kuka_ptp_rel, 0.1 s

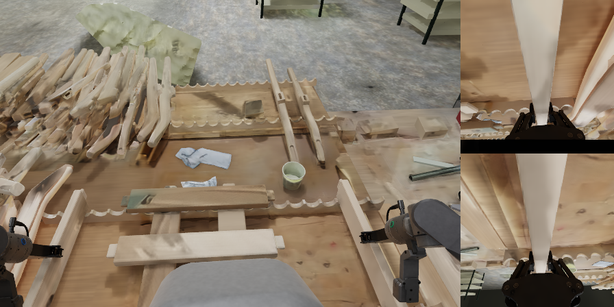R joints 99 88 -95 -120 -43 -51 53, 409 -356 97, 47 1 -88, -1 100 0, 21. L joints -31 106 35 -111 59 -52 -21, 402 447 94, 47 0 -88, -1 100 0, 21. Camera -45 20 790, 76 -3 -65, -4 -100 0

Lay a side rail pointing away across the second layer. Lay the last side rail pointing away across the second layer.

R: PTP_REL {A1 0.96, A2 -0.35, A3 0.94, A4 0.70, A5 3.00, A6 0.07, A7 0.34}
R: GRIP(0.0)
L: PTP_REL {A1 -0.70, A2 0.45, A3 -0.70, A4 0.83, A5 -2.13, A6 -0.41, A7 0.84}
L: GRIP(0.0)
